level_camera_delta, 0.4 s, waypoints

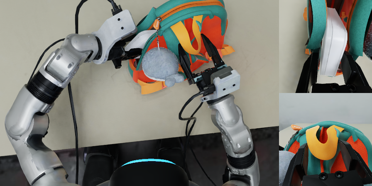R 112 688 222, -42 -14 90, 90 1 43, 48. L -3 764 245, 75 60 27, 42 -12 -90, 33. Camera 914, 0 99 17, 100 0 0

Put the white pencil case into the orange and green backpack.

R499500500500500500458 L468468486507503493502
